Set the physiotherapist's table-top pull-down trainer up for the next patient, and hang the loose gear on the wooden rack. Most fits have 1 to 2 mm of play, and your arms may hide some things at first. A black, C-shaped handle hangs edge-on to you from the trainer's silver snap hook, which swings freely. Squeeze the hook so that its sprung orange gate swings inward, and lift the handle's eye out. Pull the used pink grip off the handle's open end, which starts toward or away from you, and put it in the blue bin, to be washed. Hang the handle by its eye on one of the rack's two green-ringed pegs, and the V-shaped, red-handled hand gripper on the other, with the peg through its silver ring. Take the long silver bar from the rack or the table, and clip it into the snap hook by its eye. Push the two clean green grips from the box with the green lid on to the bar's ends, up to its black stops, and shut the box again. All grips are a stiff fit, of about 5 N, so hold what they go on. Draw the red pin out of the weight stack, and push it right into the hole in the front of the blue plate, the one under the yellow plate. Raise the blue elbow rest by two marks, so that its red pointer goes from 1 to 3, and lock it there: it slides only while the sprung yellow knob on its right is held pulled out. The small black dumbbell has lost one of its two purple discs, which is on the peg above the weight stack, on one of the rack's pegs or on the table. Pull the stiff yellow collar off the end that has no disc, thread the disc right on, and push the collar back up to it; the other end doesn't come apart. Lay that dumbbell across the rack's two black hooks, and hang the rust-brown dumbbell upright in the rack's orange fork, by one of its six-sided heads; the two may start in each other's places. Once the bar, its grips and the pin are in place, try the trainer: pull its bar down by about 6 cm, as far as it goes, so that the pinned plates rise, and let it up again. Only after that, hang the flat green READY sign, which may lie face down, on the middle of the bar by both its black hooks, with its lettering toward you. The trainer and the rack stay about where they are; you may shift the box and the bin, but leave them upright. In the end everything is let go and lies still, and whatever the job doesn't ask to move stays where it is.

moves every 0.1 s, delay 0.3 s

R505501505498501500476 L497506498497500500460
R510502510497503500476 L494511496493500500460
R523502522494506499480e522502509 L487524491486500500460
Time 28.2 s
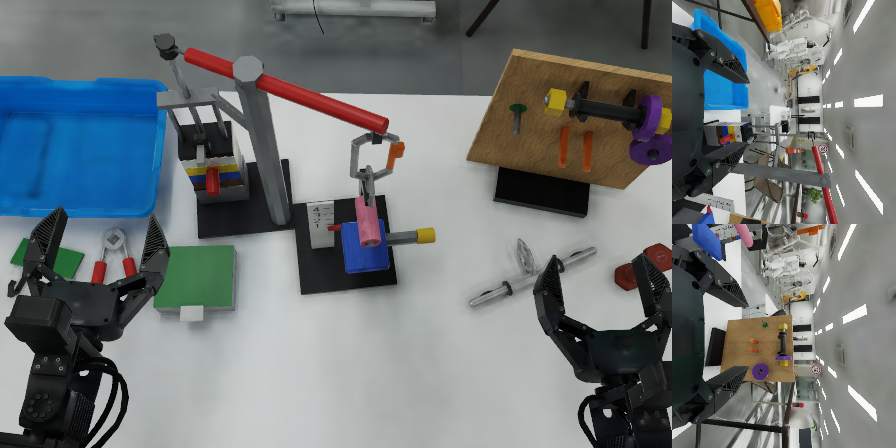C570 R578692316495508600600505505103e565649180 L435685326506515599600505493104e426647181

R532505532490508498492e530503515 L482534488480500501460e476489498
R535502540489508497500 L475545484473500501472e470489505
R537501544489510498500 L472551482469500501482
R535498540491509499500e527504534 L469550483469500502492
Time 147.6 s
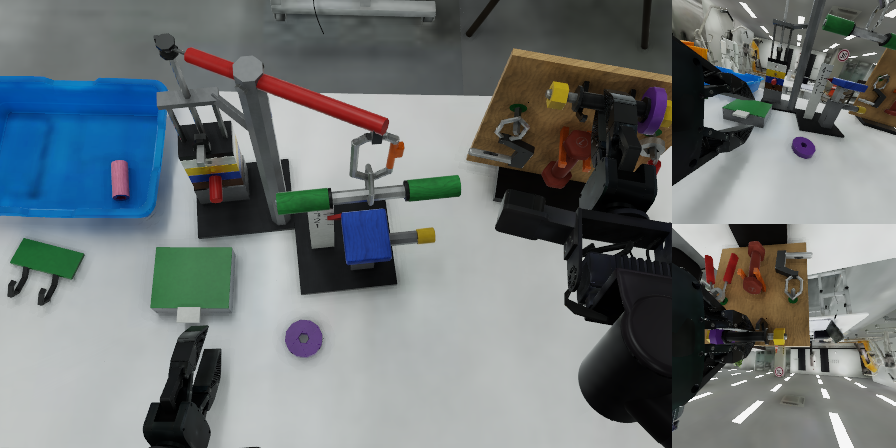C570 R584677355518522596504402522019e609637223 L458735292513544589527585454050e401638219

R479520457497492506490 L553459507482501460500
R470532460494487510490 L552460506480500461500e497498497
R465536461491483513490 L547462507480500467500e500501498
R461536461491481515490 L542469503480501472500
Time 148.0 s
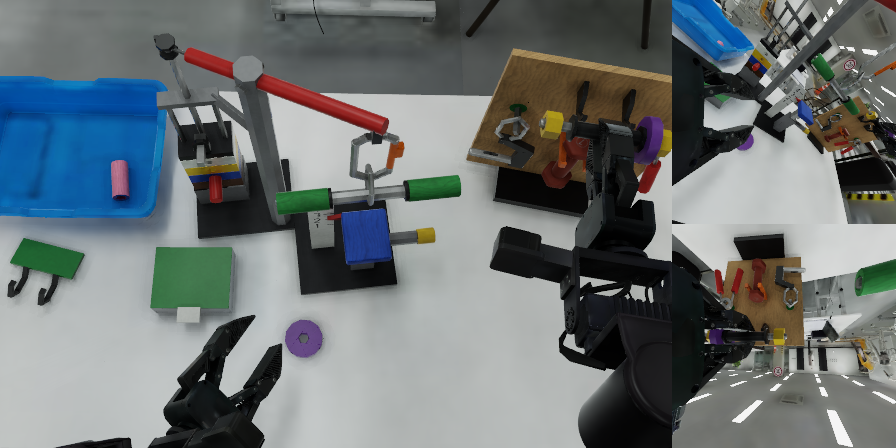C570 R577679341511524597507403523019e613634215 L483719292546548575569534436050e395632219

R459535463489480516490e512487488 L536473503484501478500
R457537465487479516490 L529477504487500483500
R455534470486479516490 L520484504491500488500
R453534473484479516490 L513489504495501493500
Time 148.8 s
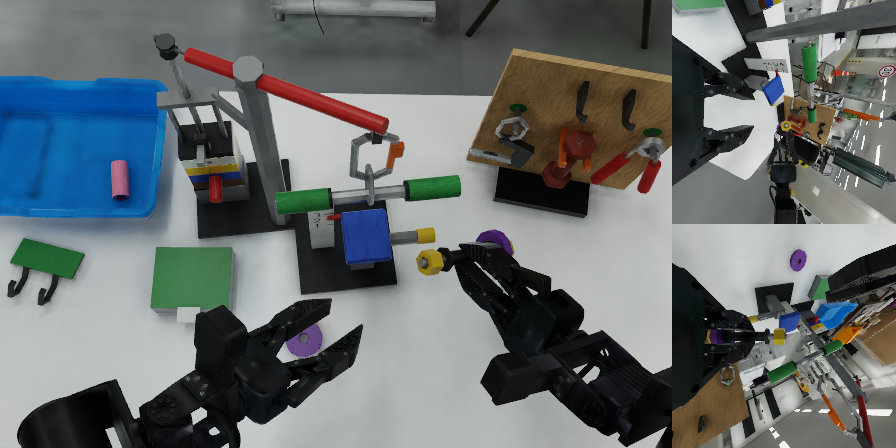C570 R539707314445543572525426563019e617631211 L506702293571544556570470435050e395632221

R477515493494493505490 L502498501
R485509498497496503490 L501499501
R493503500
R497500501
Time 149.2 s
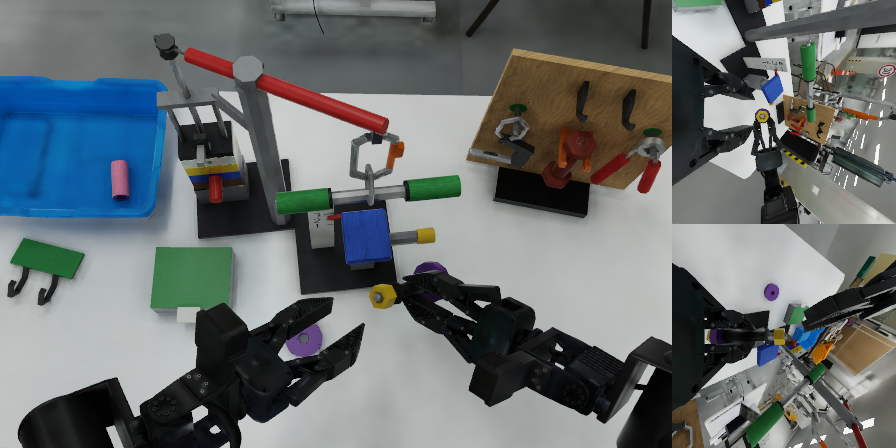C570 R524718306426543552520441578019e609638218 L506702293571544555570469435050e395632221

R499498502
R499498501
R499498501
hold
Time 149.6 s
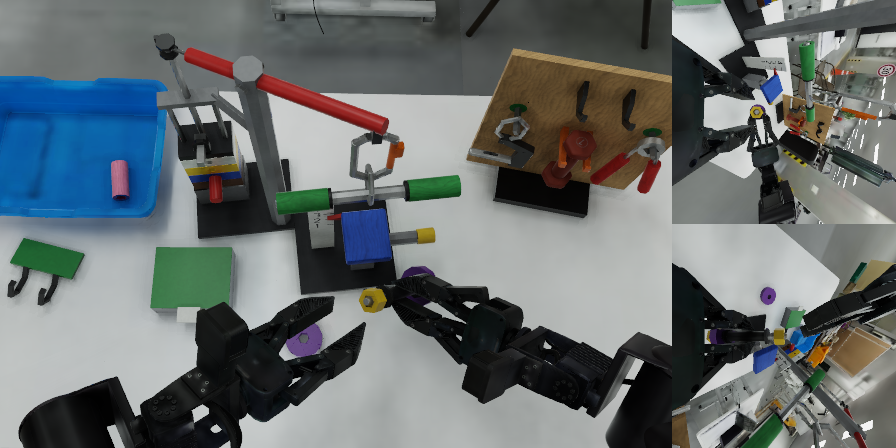C570 R521719306424543549520443580019e606640220 L506702293571543555570469435050e395632221

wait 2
L504504504501500500500
L509508508501500501500
L514510511
L516510512
L513508510
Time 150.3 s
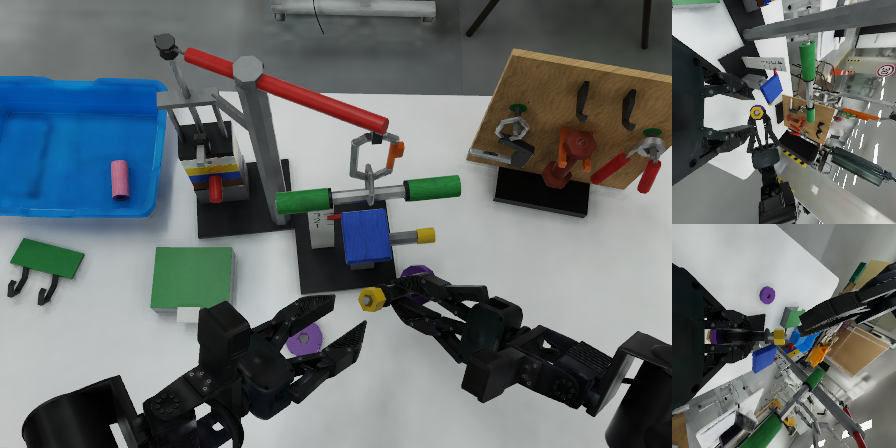C570 R521719306424543549520443580019e606640220 L508703295571543556570470435050e397634222

L510506507
L505503504501500500464
L502501501501500500464
L500501500500500500472
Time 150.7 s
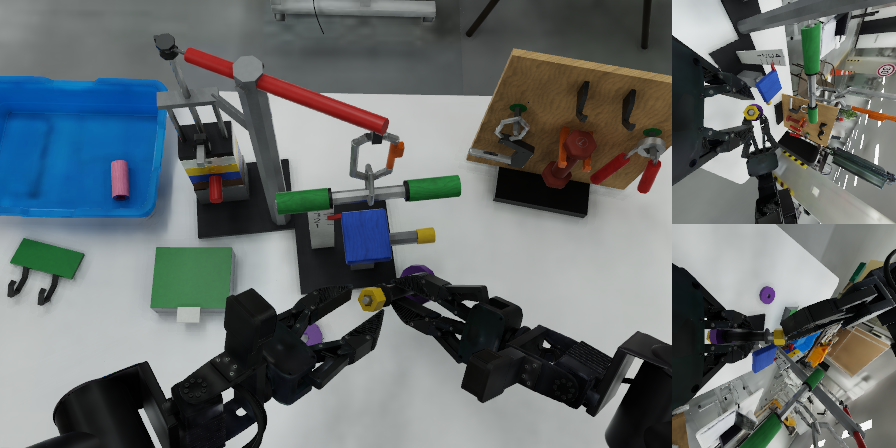C570 R521719306424543549520443580019e606640220 L513706299571543556570470435050e402637224

L500501499499500501488
L500501499500500501488
L500501499500500500488
hold
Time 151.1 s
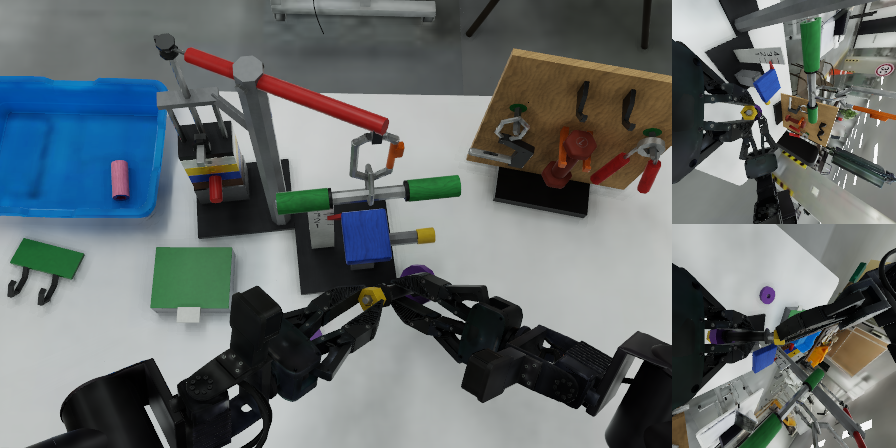C570 R521719306424543549520443580019e606640220 L514707299571543556570470435028e403638225

hold
hold
L497497497
L493494495
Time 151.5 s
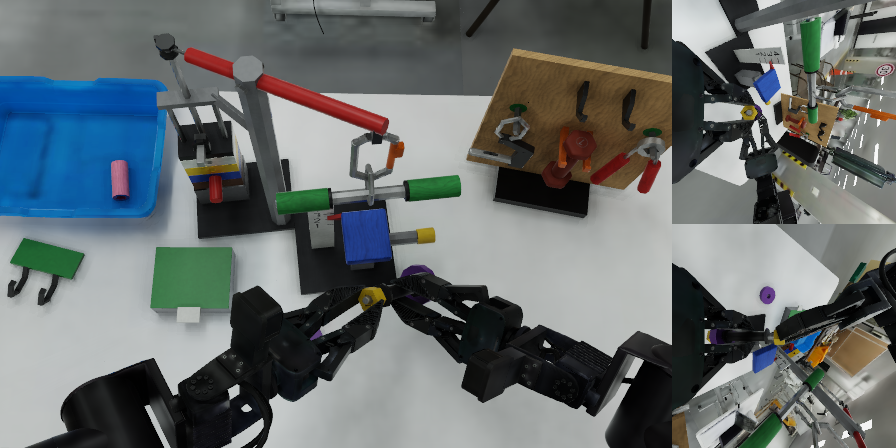C570 R521719306424543549520443580019e606640220 L514707299571543556570471435028e402638225

R501501501 L489489493
R503502502 L487486492
R503502502 L489488493
L492491495
L495495491499500503490
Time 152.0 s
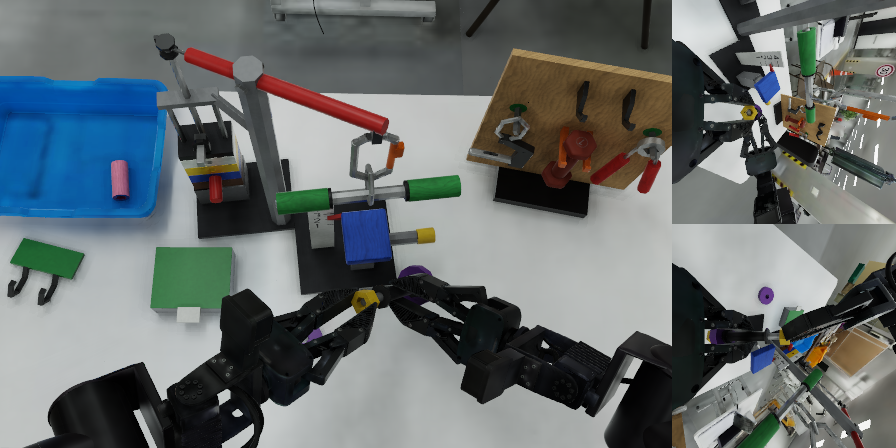C570 R521719306424543549519443580019e606640220 L511703297570543556570470435028e400636224

L497498486497500506490
L500509481493501513490
L501518481491501520490
L503532498489502523490
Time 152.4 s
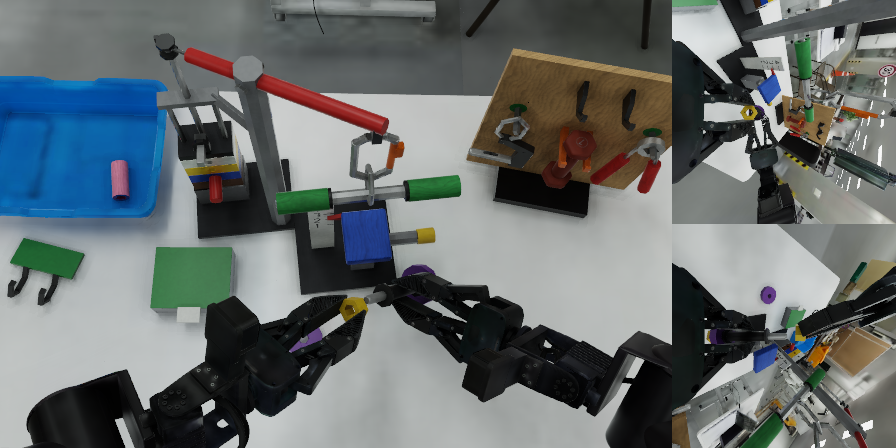C570 R521719306424543550520443580019e606640221 L508702293568548555572472436028e396632224

L505546514487503524490
L504552530489503523490
L505553536490503521490e560522543
L503551533491502518490e561516537
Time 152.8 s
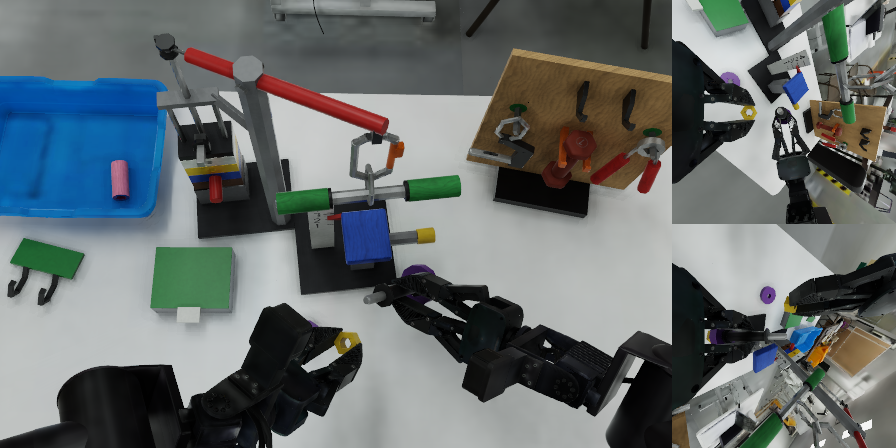C570 R521719306424543549520443580019e606640221 L506719287547578542577487438028e404635231

L505547528491501514490
L504538519495501508490
L503530511499501503490
L500521503
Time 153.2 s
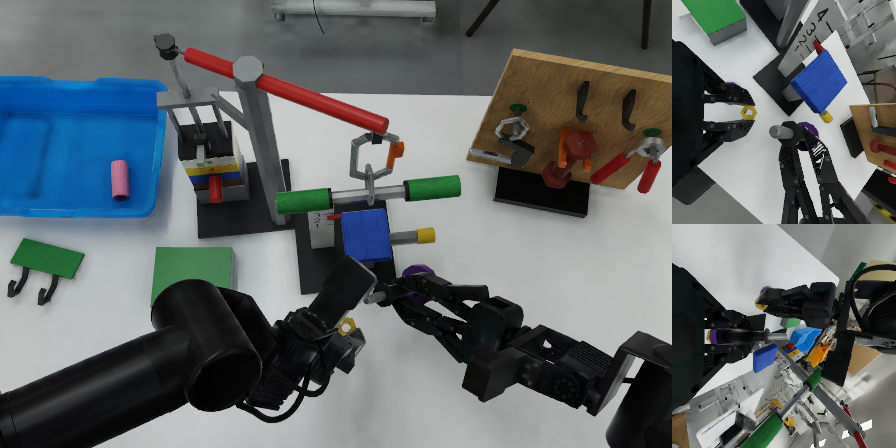C570 R521719306424543549520443580019e606640221 L506742298525593528577499436028e424642245

L500514501
L502506502
L501502500
hold
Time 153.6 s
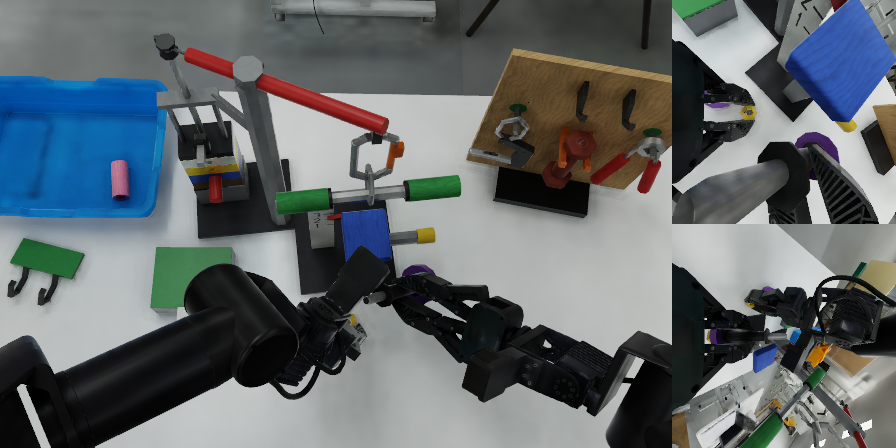C570 R521719306424543549520443580019e606640221 L506751300522594526576500436028e433643248

hold
L500501499500500500514
L500501499500500500510
L500500500500500500508
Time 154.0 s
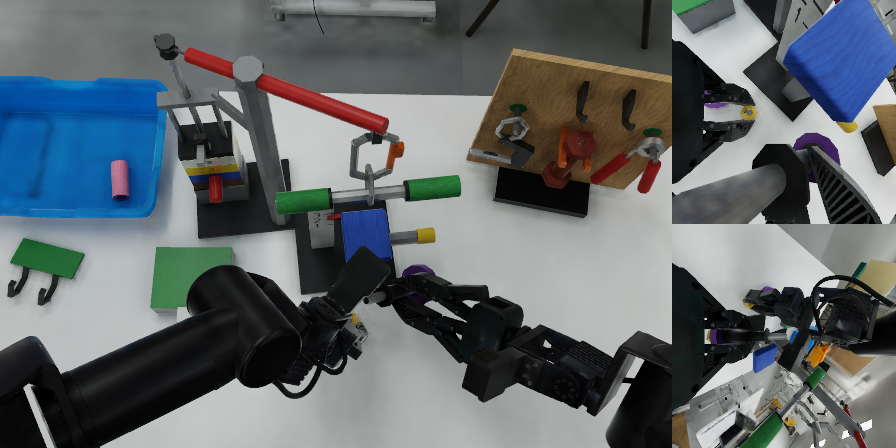C570 R521719306424543549520443580019e606640221 L507751301522594527577500436028e434643248

hold
L500499502
hold
hold
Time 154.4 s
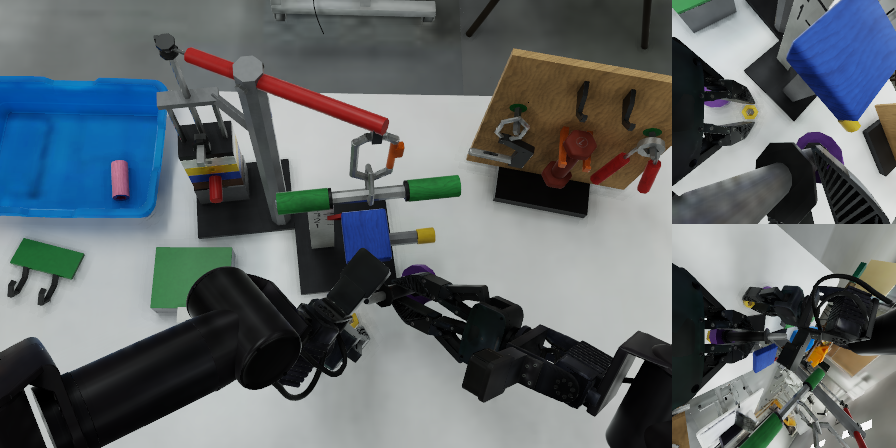C570 R521719306424543549520443580019e606640221 L507752300522594526576500435036e434643248

L500491501500500500508
L500484501500500500508
L498476501500499500506
L495472500
L482481494497498503536
L470492489494497505536
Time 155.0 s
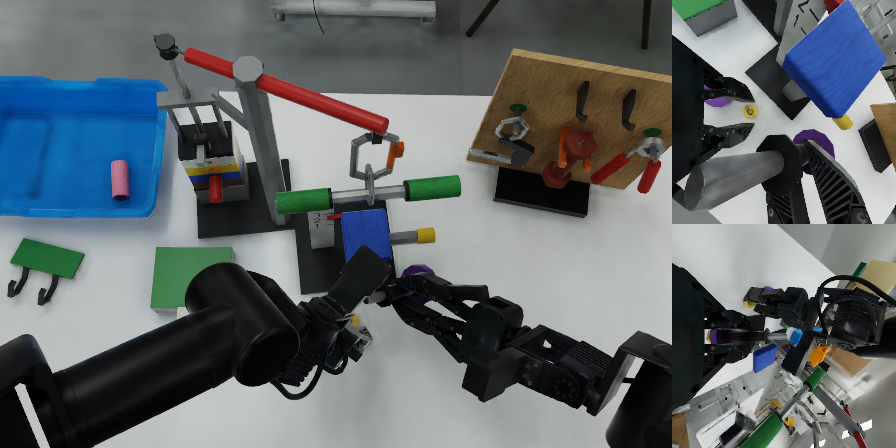C570 R521719306424543549520443580019e606640221 L507748300522594526577500436042e432642248

L464498486492496506528
L464499485492495506510
L474500489495497504500
L483500493497498503500
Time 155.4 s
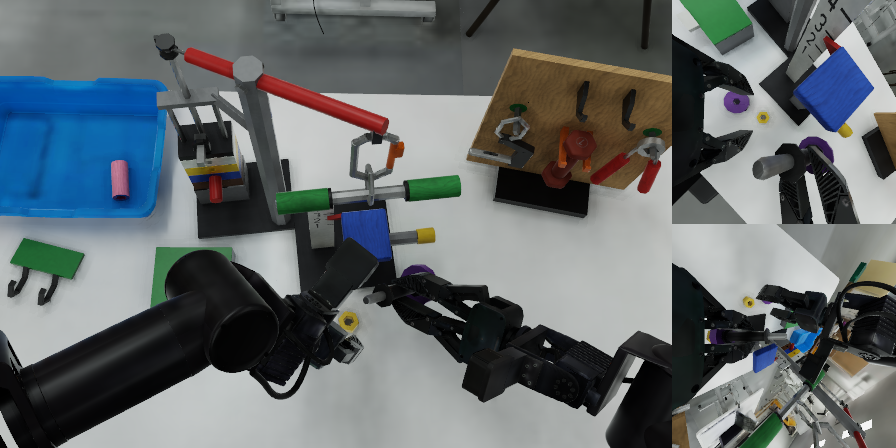C570 R521719306424543549520443580019e606640221 L497741296515597520579500439077e426641248

L492500495
L498500498
hold
hold
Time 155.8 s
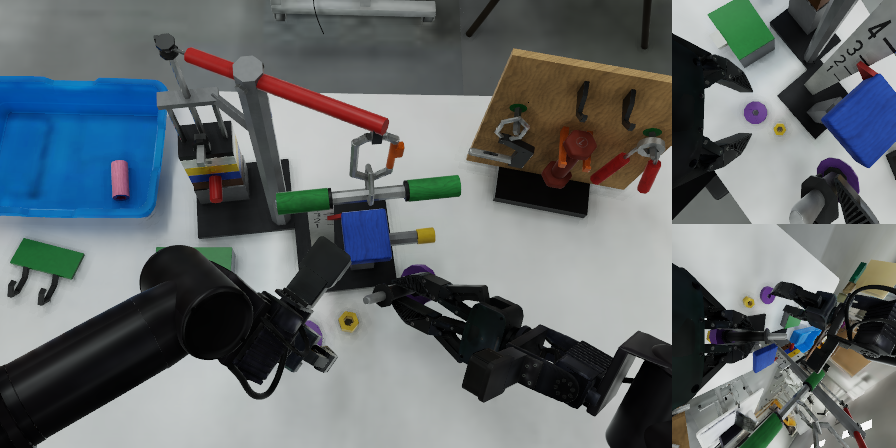C570 R521719306424543549520443580019e606640221 L489741293510598515581501442079e423640247

L501509500499500500493
L501517501499500500493
L502524502500500500495
L503526503
L503522502
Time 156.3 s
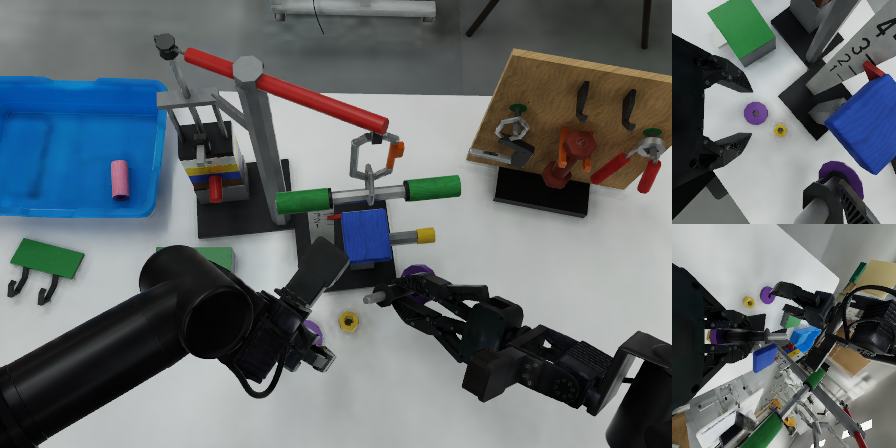C570 R521719306424543549520443580019e606640221 L489744293510598515581500442076e424640248

L503515502
L502507502500500500468
L501502501500500500468
L501500501500500500475
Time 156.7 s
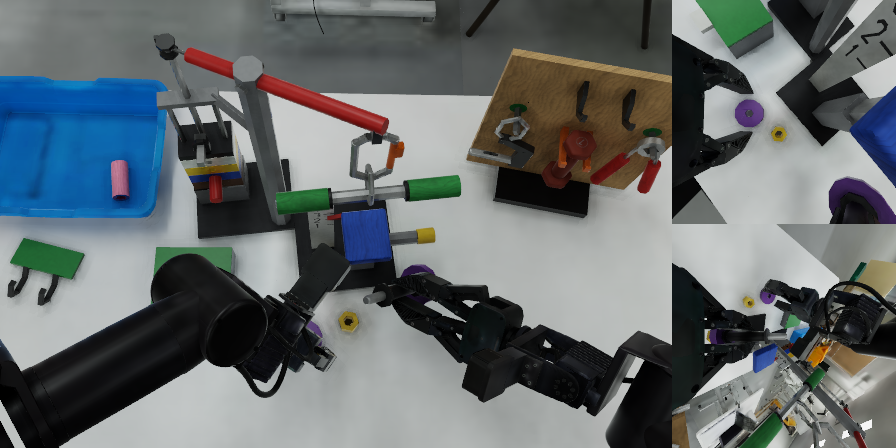C570 R521719306424543549520443580019e606640221 L490753294510598515582500442073e428641248

L501500500500500500486
L501500500500500500486
L500500500500500500486
hold
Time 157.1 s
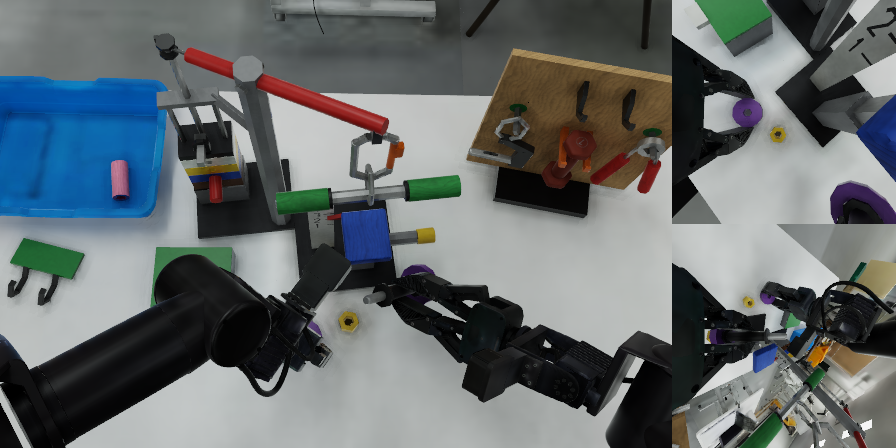C570 R521719306424543549520443580019e606640221 L490754294510598514582500442056e429642248

L500492500
L500484500
L501468501502499498490
L501456500503499496490
L506451494507497488490
L509450491511494481490
L510447488512493476490
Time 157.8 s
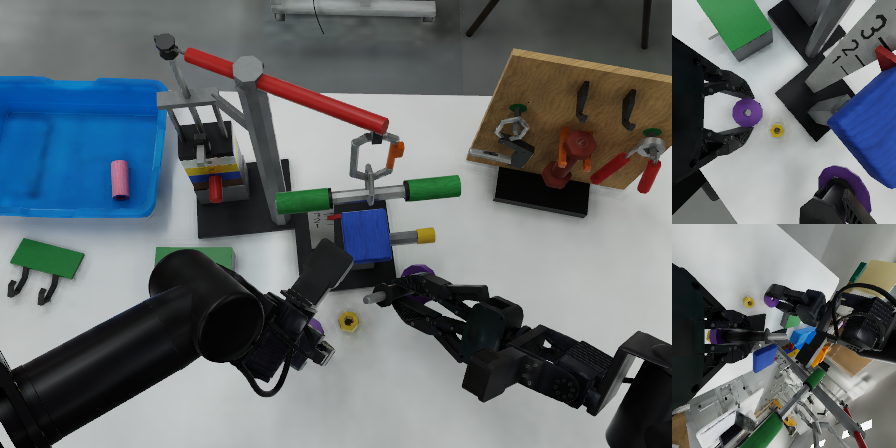C570 R521719306424543549520443580019e606640221 L491744294511598516582500443056e424640247

L513443490513493472490
L515448497512494474490e467488454
L517456500510495476490e481494463
L521469506507496480490
